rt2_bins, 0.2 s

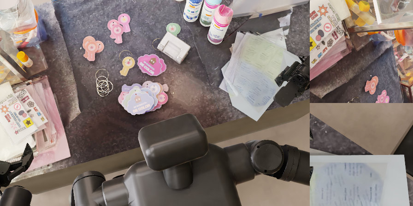R 208 -464 64, 0 0 -100, 83 55 -1, 37. L 268 430 189, 73 -33 -59, -41 -91 1, 95. Camera -37 73 1497, 22 -6 -97, -28 -96 0

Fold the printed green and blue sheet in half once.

0 128 128 128 128 128 128 158 128 128 128 128 128 128 0
